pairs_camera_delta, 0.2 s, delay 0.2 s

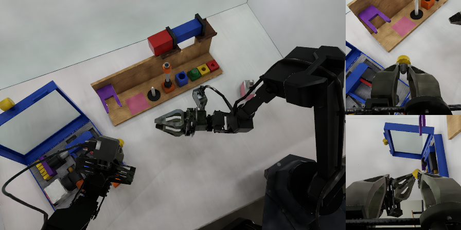R -40 25 647, -100 -1 1, 1 39 92, 45. L -164 98 644, 8 -43 90, 96 28 5, 10. Camera 763, -1 -35 -94

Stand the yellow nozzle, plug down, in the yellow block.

R: position x=+0 y=+0 z=+0 rotation rx=+0.0 ry=+0.0 rz=+0.0 grip=-1 | L: position x=+17 y=-11 z=+1 rotation rx=+9.1 ry=+7.0 rz=+5.1 grip=-10
